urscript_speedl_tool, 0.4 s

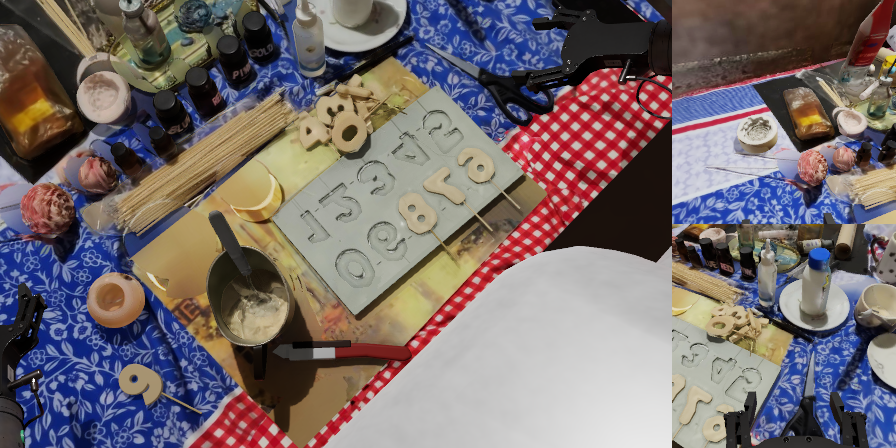R 241 694 428, -73 60 32, 40 1 91, 70. L -361 673 105, -38 55 74, 90 4 43, 70. Camera 845, 0 96 29, 100 0 0

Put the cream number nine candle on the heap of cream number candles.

speedl(in_tool([0.000, 0.000, 0.000, 0.00, 0.00, 0.00]), a=5) # right
rq_move(0) # right
speedl(in_tool([-0.075, 0.023, -0.023, -0.57, -0.07, 0.43]), a=5) # left
rq_move(0) # left
